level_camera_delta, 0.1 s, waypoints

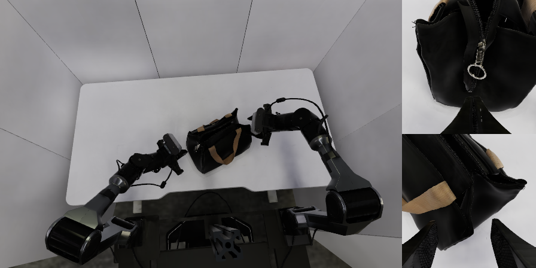R 174 787 330, -57 79 24, 12 -21 97, 51. L -78 837 243, 60 70 40, 56 -1 -83, 0. Camera 991, -1 93 36, 100 1 0

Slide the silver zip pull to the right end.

R490513501500500500449 L514517503499502500500
